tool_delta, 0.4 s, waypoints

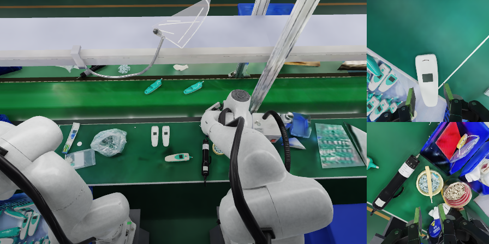R 212 985 483, -1 100 0, 72 1 69, 32. L -733 1098 294, 0 100 0, 67 0 74, 52. Camera 1145, 1 87 50, 100 -1 0

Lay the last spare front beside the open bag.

R500500500500500500501 L499499536500500503499
